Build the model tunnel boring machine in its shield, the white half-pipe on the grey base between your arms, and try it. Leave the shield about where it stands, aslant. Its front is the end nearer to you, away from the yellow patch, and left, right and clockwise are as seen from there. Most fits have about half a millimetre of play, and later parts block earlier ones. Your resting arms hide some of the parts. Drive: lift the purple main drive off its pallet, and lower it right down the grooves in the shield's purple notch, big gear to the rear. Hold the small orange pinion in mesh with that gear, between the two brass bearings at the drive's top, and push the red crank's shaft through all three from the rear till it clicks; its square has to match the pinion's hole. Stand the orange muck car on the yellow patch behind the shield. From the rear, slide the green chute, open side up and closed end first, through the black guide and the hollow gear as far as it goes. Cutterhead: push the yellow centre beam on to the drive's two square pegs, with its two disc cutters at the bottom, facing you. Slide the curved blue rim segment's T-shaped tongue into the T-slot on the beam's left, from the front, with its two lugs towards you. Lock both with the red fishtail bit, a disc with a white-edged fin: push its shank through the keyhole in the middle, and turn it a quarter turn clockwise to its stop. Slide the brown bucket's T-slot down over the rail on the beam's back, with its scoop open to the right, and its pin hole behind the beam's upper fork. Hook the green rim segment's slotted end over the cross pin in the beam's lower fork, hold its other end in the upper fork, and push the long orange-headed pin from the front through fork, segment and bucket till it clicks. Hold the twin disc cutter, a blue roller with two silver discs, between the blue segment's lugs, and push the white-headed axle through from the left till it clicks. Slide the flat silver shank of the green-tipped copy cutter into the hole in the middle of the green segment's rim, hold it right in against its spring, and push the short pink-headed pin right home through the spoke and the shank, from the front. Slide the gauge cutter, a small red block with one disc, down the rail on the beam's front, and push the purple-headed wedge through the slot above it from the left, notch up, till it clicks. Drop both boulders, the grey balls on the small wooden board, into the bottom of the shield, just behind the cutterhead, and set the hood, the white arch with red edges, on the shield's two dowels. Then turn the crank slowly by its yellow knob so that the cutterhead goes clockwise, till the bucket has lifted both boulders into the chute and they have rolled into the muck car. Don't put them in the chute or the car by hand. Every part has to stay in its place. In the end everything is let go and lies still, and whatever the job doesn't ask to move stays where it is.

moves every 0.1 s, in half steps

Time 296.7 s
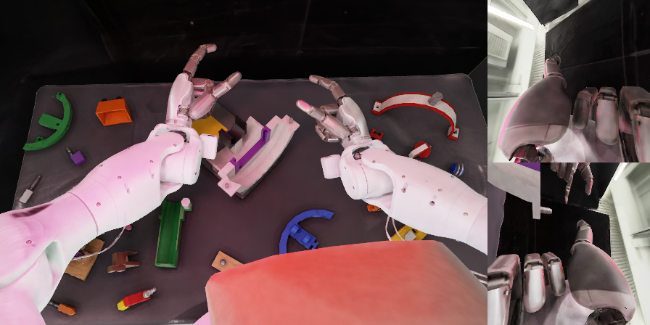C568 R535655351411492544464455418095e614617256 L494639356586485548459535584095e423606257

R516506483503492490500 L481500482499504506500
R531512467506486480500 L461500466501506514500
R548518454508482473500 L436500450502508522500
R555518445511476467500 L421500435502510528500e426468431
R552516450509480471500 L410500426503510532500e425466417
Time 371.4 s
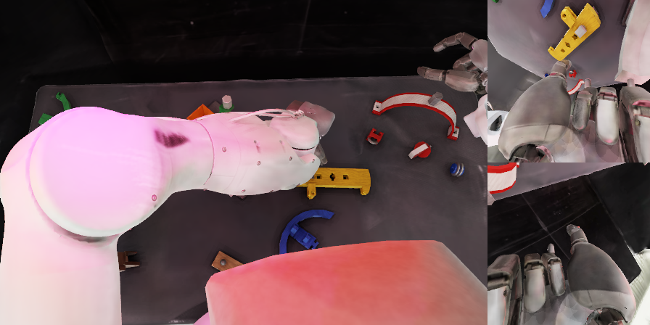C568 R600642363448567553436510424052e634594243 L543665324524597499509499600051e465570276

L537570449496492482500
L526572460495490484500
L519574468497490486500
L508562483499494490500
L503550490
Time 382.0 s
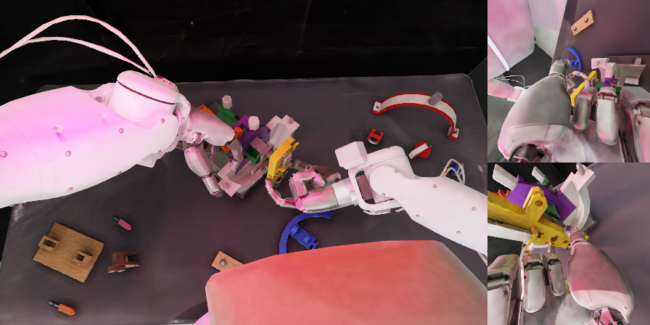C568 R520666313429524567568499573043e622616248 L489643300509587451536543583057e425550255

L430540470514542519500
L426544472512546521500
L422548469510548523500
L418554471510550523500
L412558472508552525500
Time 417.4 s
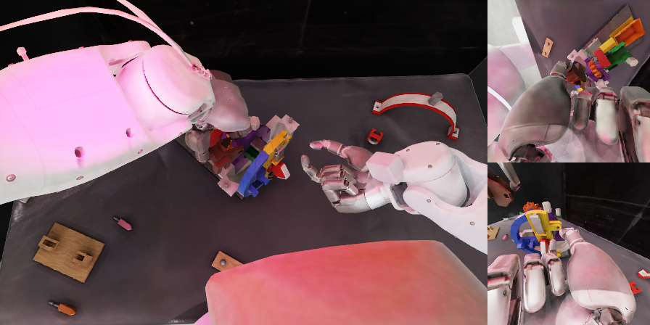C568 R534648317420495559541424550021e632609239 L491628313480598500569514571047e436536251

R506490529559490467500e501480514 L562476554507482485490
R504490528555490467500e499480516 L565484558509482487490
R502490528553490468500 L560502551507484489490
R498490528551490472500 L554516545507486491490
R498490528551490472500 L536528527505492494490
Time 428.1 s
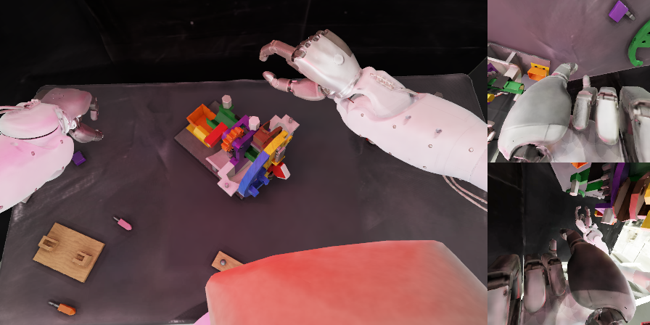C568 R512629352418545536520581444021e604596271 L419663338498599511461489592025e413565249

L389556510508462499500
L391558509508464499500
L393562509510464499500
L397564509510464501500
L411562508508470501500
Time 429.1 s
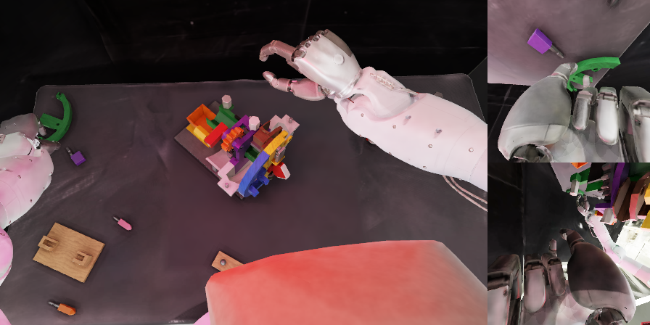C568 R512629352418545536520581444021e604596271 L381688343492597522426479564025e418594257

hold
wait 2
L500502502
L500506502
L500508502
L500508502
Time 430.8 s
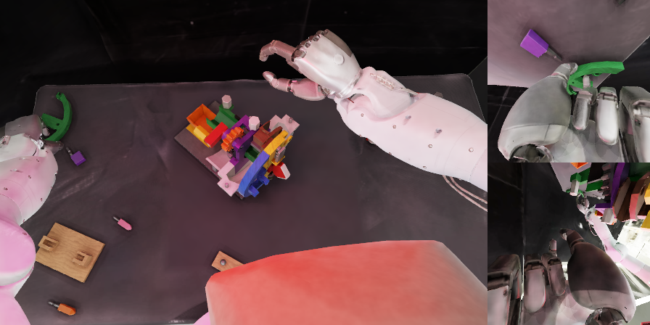C568 R512629352418545536520581444022e604596271 L381692345492597523426479564025e421600257

L500504500500500500490
L502504502500500500490
L504504502500500500491
L502504500500500500495
L502502500
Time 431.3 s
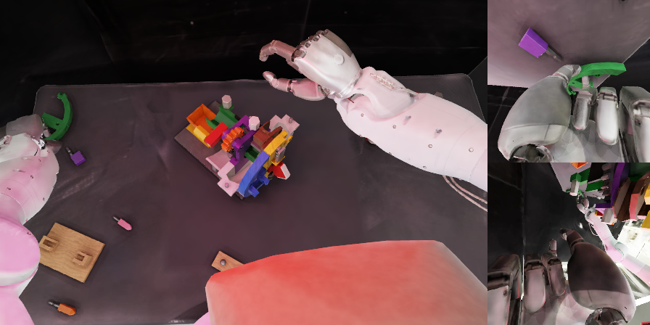C568 R512629352418545536520581444022e604596271 L381693345492597523426479563011e421600258

hold
hold
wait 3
L517482493
L533462489
L551456488
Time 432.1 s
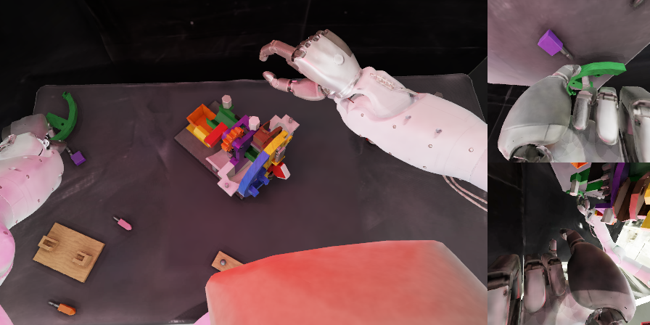C568 R512629352418545536520581444022e604596271 L388689343492597522426480564011e418593257

L572464484
L561474487
L543480492
L522490496
L504496502
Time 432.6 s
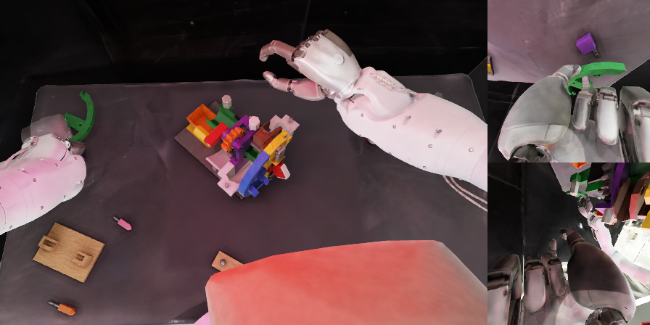C568 R512629352418545536520581444022e604597270 L400684340492597522426479564011e416583256

L496498502
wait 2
R520512496497502514500 L518484498495500492500
R541524494496504526500 L539470495492500481500
R563518467495504530500 L559450493488500471500
R575500440495502532500e572552438 L575442488485500465500
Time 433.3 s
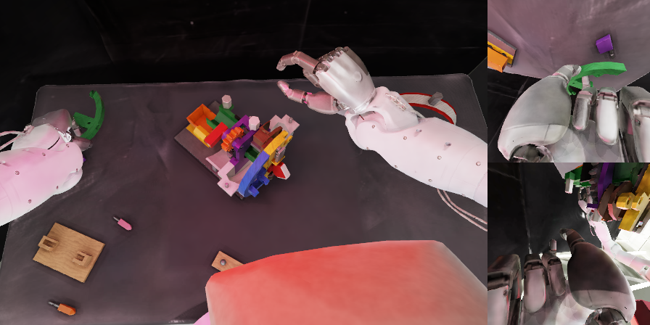C568 R522631346412529536503581442022e610604265 L410677338509599514424498565011e413577253

R557470421504498520500e578528433 L583432489485500461500
R530448404513494509500 L588430486484502458500e490454477
R501444418520502506500 L588428486484502458500e494460481
R480452432524510502500 L590426486484502458500
R469472461518510506500 L590428482484504458500
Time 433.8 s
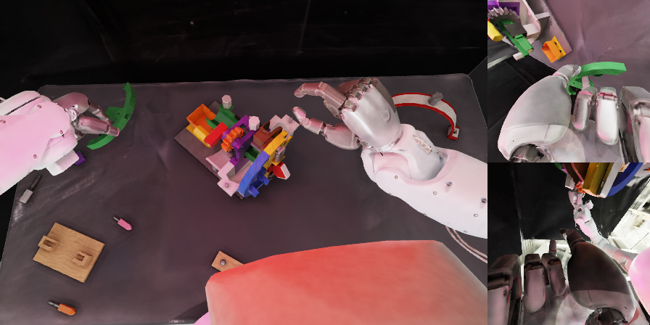C568 R524619326410516541496590456022e623609251 L435658334547588498432538563011e410567247

R471494491511510509500 L588430482483504460500
R478502498506506505500 L586430481481504460500
R492504501 L588432480482504458500
Re493526487 L590432478482504458500
Re494534481 L588434476482506458500e509482507
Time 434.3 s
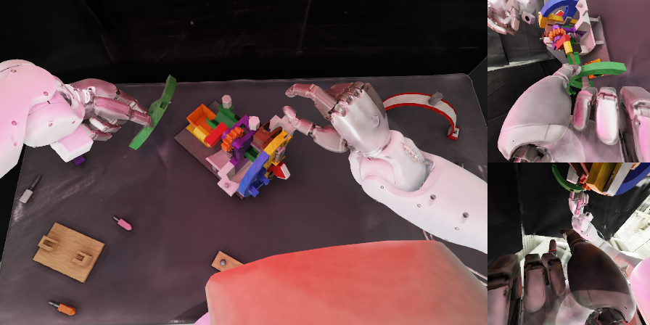C568 R520618326412512545492591460022e621618249 L459639328577561481457571555011e409565245

L586438475481508460500e513480511
L586442475481508462500
L583450473481506464500
Re492532481 L579458473479506464500
Re488538479 L579464471479508466500
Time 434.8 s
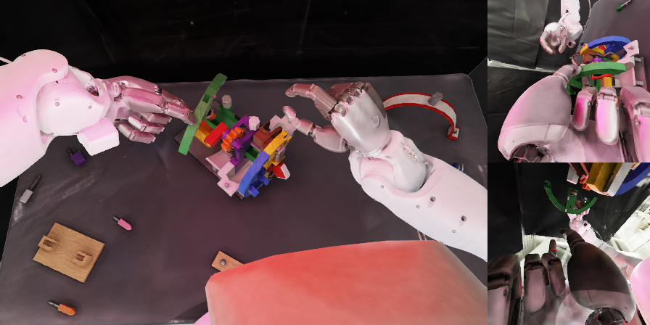C568 R520618325412512545492591459022e619622246 L482625321591525468490590542011e412563249

R498506498 L579468469477508468500e526490526
L575476468477508470500e530490529
L571480470478508472500
Re486534479 L556488475482506478500
Re484538479 L542492482485506483500
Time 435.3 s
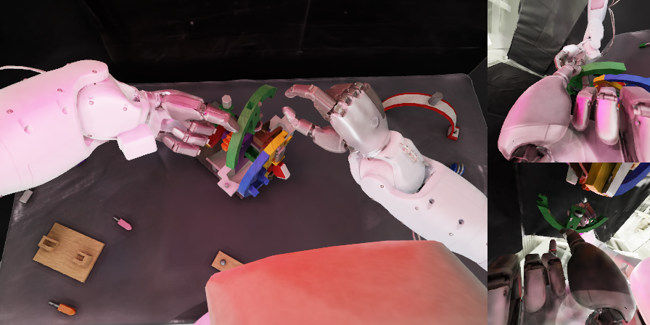C568 R520618325412512545492591459022e618626244 L500619314591494460516596523011e418563255

L521496490493504491500
L504500496e508490505
R504498502 Le506490503
hold
hold
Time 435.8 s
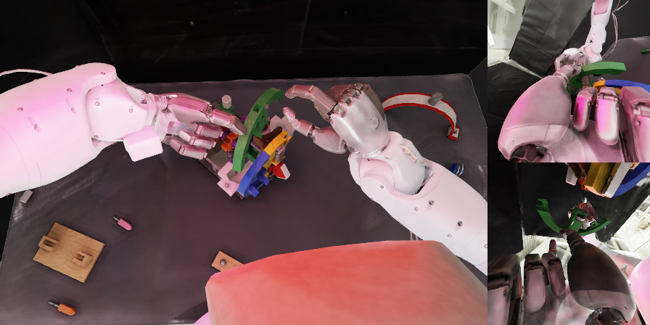C568 R520618325412512545492591459022e617627243 L501619313591492459518596521011e419563256

hold
hold
hold
hold
hold
R490502505
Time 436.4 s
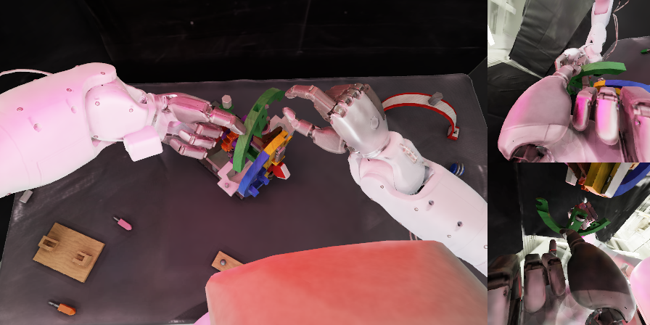C568 R520619326412512545492591459022e617628243 L501619313591492459518596521011e419563256

R479504510
R477502512
R479500510e474522502
R483500509498500498500e476524496
R485504507
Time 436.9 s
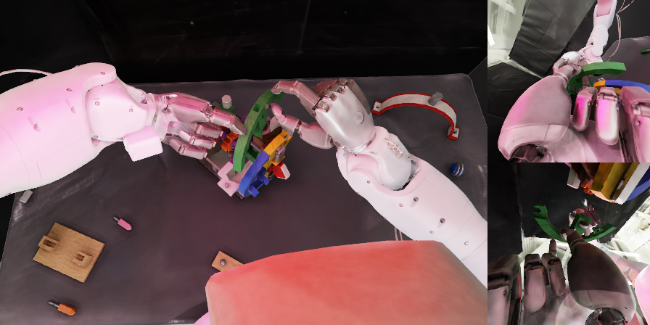C568 R515619328412513545493591459022e611632244 L501619313591492459518596521011e419563256

R490502505
R494500503
R496498502500500500492
R496500500500500500492e487516491
R498500500500500500491e485520489
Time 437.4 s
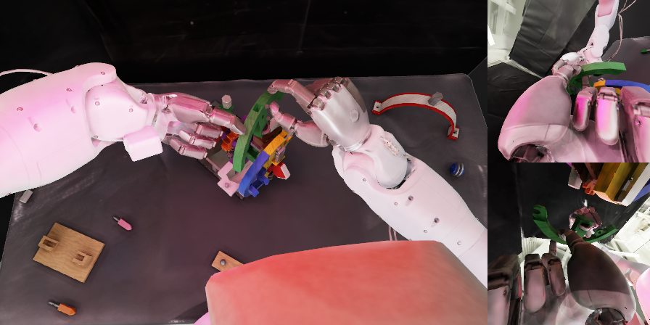C568 R513619329412514545493591459015e609634244 L501619313591492459518596521011e419563256

R498500500500500502494
R498500500500500500495
hold
hold
Re494508495
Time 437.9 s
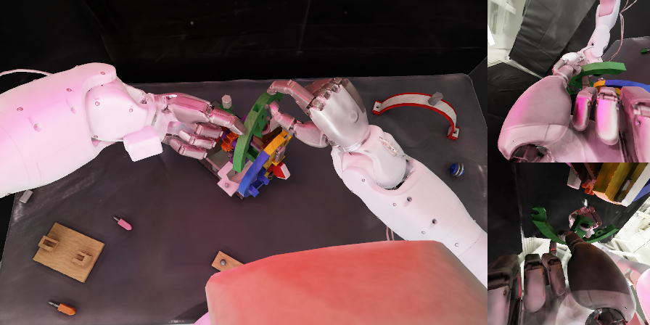C568 R513619329412513545493591459013e608635244 L501619313591492459518596521010e419563256

Re494508495
hold
hold
hold
hold
L500500500500500500505
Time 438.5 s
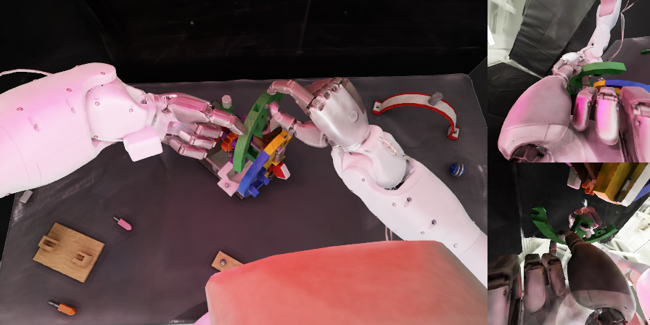C568 R513619329412514545493591459013e607636243 L501619313591492459518596521011e419563256

L500500500500500500505
L496500500500500500513
L494500497500500500512
Re491512491 L481498512500500500506e510488505
Re491512491 L468498527e515490509
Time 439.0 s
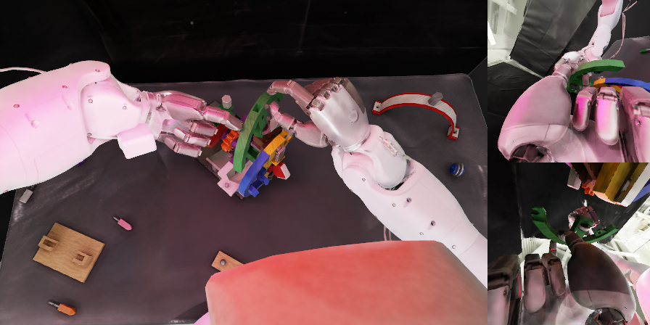C568 R513619329412514545493591459013e607637242 L498619315591491459519596521021e419562256

R514504499487502511490 L448514516510508499500
R532508499476504520490 L428532498520514498500
R552520499463504529490 L418550475530518501500
R564524500453506536490 L416562455536522503500
R564536498451508538490 L416566447536518507500
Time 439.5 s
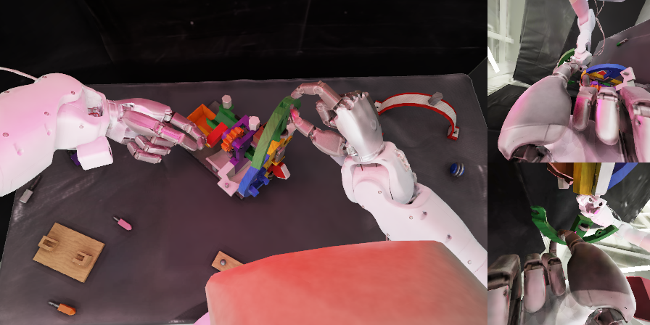C568 R524624328411505546470568433013e610640233 L478630309583505444523588542021e413570251

R563544495453506538490 L419566443535514509500
R557556495455508538490 L419566439539512513500
R551562496455510536490 L421566437539510517500
R539574495455510538490 L425564439541508518500
R533584495457512538490 L425564437542508520500
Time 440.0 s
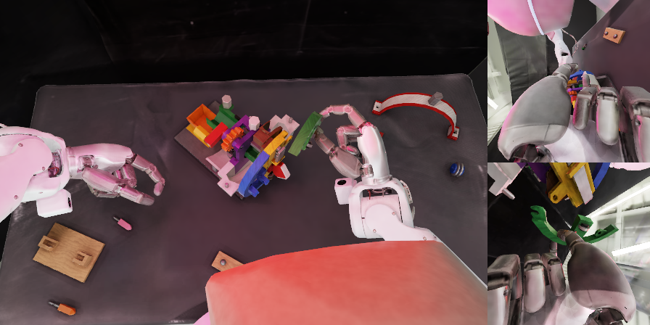C568 R537641327416495553447518417013e610644220 L457648292572539443517569570021e401576232

R523592494457516538490 L427562435542508522500
R514594497459518539490 L429560436542508522500
R498588502461516537490 L427560435542508524500
R487578507463518533490 L427560433542508526500
R469552511476514524490 L425556433540508528500
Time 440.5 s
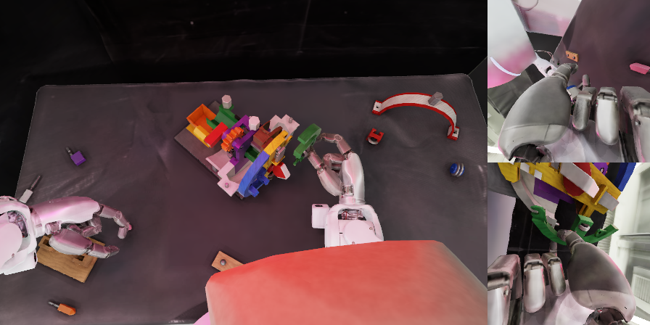C568 R537664328427493568437469429013e598651214 L438665274553575461512539591021e395582204

R454530516485508515490 L425554433540510530500
R465510515493504507490 L426552429539514532500
R479500510 L426550427535516531500
R494498505 L424548427534518529500e515474443
L424546427532520529500e511460465
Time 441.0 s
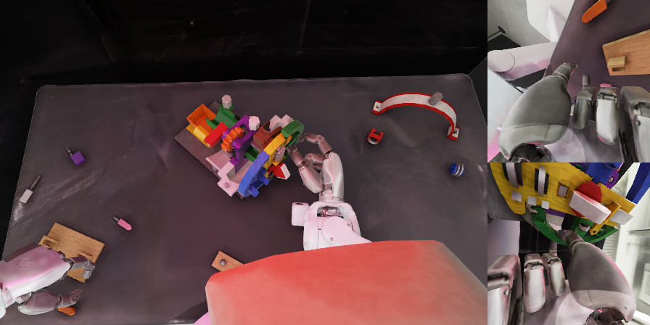C568 R529668331429493570437462432013e591653216 L417679255524596486520509597021e399583182

R504498500e481506484 L436544432522522522500
R504498500e479506482 L445540445517520516500
L465536467511514509500
L482536480506508503500e484482549
L495520494e484480545
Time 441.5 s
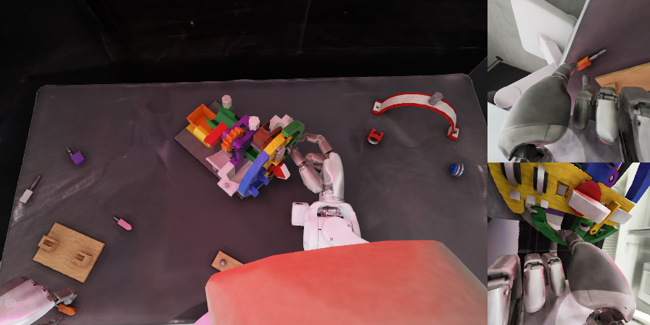C568 R530667331429492570437462432013e589654215 L407688245513599496533500595021e399579184

L501508494
hold
hold
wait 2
L500502500
L500506500
